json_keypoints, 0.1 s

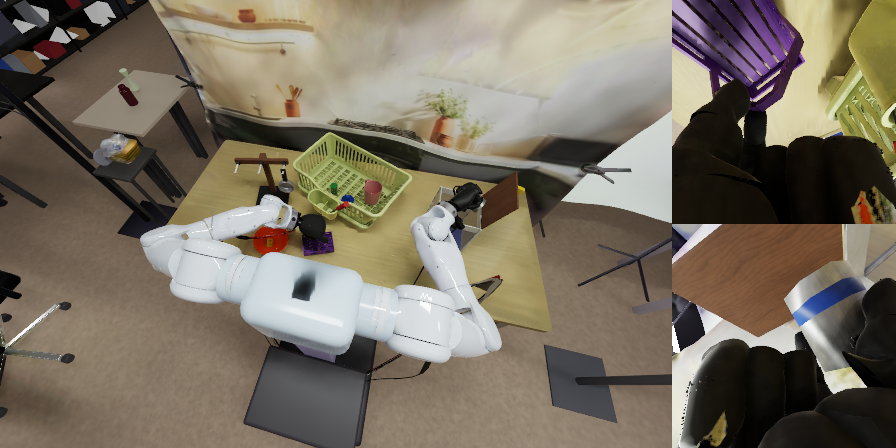R 524 -436 271, 52 -46 -72, -58 44 -69, 53, tips -2 -102 212, 1 -180 197, -4 -126 111, 10 -126 101, 20 -115 89. L 321 94 107, -24 -10 -97, 37 -93 0, 7, tips 19 147 190, 21 157 180, -1 135 104, 16 126 89, 28 121 85. Camera -138 -92 1042, 50 12 -86, 24 -97 0
{"right": {"points": [461.6, -381.4, 357.9, 544.8, -452.1, 296.0, 502.6, -420.0, 245.7], "thumb": [-2.0, -102.0, 212.3], "index": [0.8, -179.6, 197.0], "middle": [-4.4, -125.7, 110.7], "ring": [9.8, -126.2, 101.3], "little": [19.9, -115.5, 89.1]}, "left": {"points": [349.4, 106.0, 222.5, 325.9, 81.4, 106.6, 315.7, 106.6, 106.5], "thumb": [19.3, 146.7, 190.5], "index": [20.9, 157.2, 179.7], "middle": [-1.3, 134.6, 104.1], "ring": [15.9, 126.1, 88.6], "little": [28.5, 121.4, 84.9]}}

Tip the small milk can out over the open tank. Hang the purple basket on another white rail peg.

{"right": {"points": [467.8, -367.7, 355.4, 534.1, -439.2, 284.0, 516.3, -429.8, 263.7], "thumb": [-2.2, -102.9, 212.3], "middle": [-4.4, -125.7, 110.6]}, "left": {"points": [349.0, 106.3, 222.3, 324.3, 85.0, 106.4, 316.8, 103.6, 106.3], "thumb": [19.2, 147.0, 190.4]}}
